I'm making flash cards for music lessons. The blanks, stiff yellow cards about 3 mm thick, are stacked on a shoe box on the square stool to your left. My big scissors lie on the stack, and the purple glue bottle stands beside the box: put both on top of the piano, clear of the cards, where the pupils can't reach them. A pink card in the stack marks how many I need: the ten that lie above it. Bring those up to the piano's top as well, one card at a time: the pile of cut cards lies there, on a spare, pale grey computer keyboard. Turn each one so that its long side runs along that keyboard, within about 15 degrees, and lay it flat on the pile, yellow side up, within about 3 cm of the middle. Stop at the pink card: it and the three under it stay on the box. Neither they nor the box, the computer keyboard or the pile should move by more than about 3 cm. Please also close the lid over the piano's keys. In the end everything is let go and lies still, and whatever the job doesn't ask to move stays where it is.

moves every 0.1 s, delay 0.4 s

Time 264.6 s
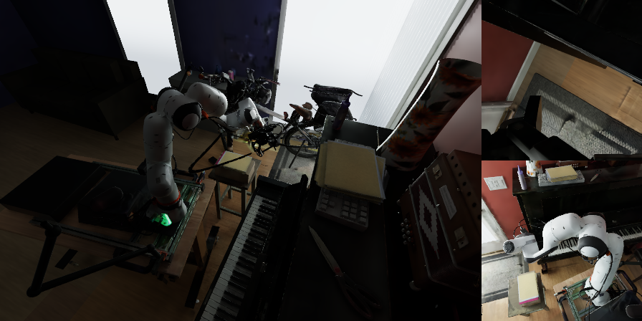C544 R541722486542585467409540488084e439609434

R444548532518498520500e527516492
R455534528516499516500e522513492
R474519520512499510500e515509493
R491506513508500505500
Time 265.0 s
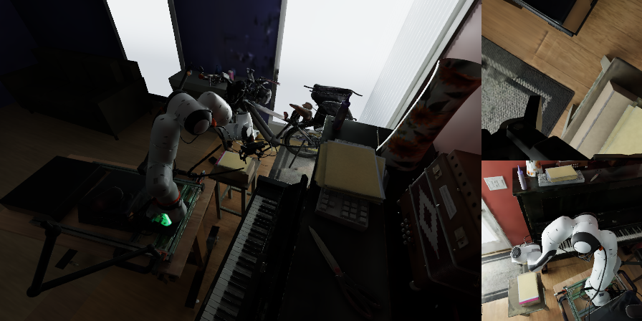C544 R517750497517597484402514484084e448614435

R501498509506500503500
R504496508505500502500
R504496508505500502500
R504496508505501501500
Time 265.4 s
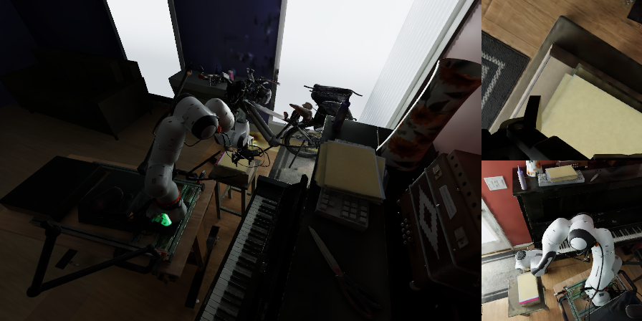C544 R503762503502600495401501483084e453617434

R504497506504501501500
R503498504
R501500503
R500500502
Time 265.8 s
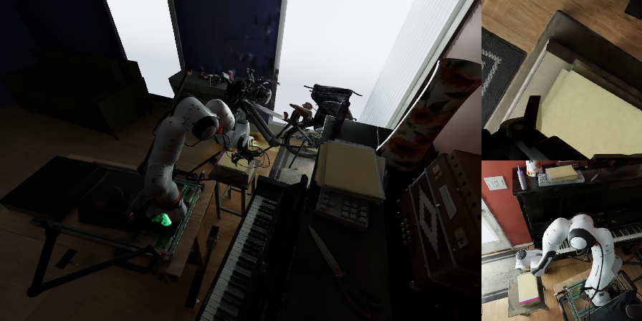C544 R503761504501600497401500483084e454617433

R500501502
hold
hold
hold
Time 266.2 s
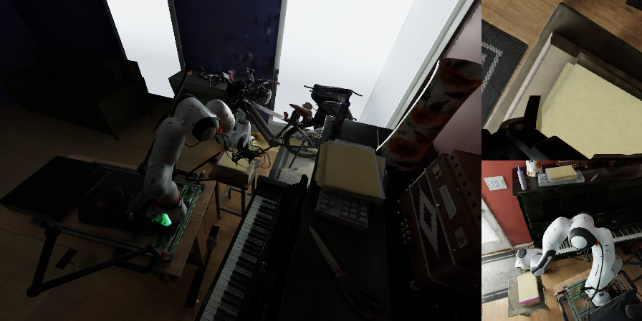C544 R504761505500600500401500484084e454617432

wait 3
R501515500e509508504
R500544499500498500500e525525511
R499559497500497500500e532533516
R499552498e528529514
R500534501
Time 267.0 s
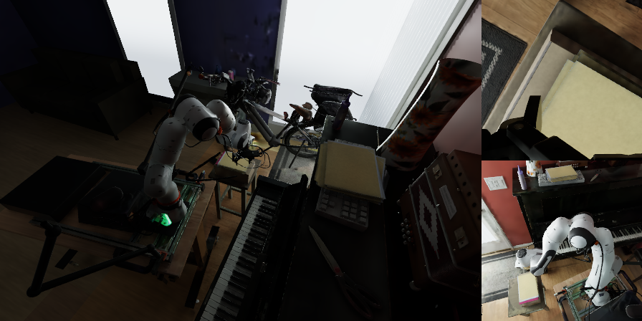C544 R503761505500600500401500484084e455618433

R503514503
R506502503499501497500
R505498501498501496500
R504498500498501496500
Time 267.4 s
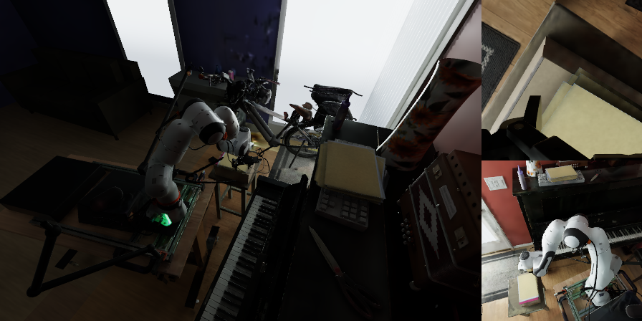C544 R502774504498600501402498481084e461624435

R502499499498501497500
R501499498
R501498497
R501498497
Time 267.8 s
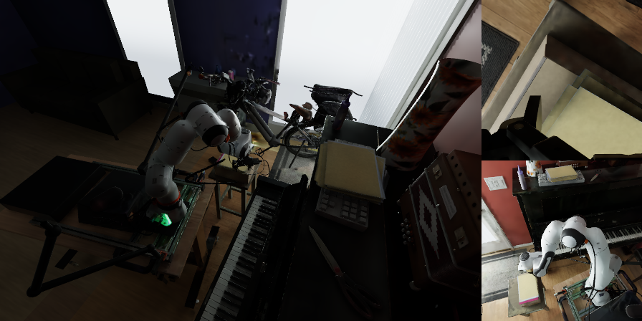C544 R503776505498600501402498481084e463627436

R500497497
R499498498
R498499499
R497500499
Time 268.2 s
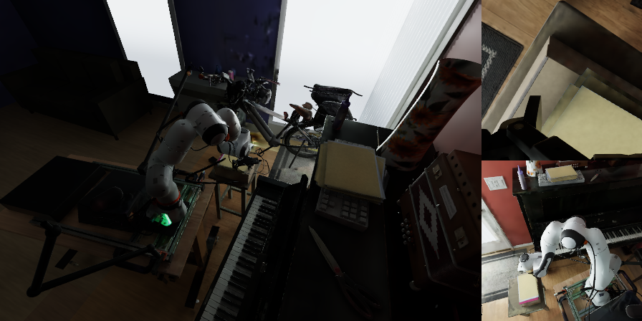C544 R503777505500600500402500482084e463627437

R497500498
R497500498
R498500499500499500500e500499499
R499500499500496500500e500499499
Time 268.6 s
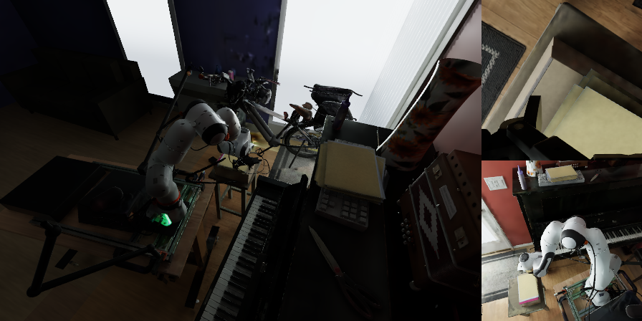C544 R504776505501600500402501482084e463626437

R500500500500493500500e500500499
R500500500500488500500e500500499
R500500501500483501500e500500499
R500499501501479501500e500500499
